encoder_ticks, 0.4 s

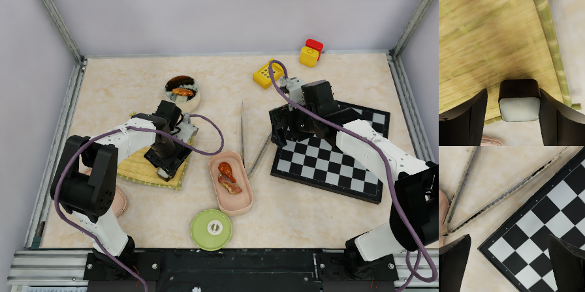R joints 21 86 60 -23 -9 -2, 344 -145 126, 54 39 -75, 47 -88 -11, 86. L joints -20 100 60 -41 2 17, 281 212 21, 12 -8 -99, -60 -80 -1, 56. Camera -160 15 960, 48 3 -88, 1 -100 -4
2289,3023,2729,1785,1947,2028,86,1821,3191,2728,1585,2067,2244,56

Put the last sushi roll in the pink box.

2289,3023,2729,1785,1947,2028,86,1821,3191,2727,1586,2067,2245,0
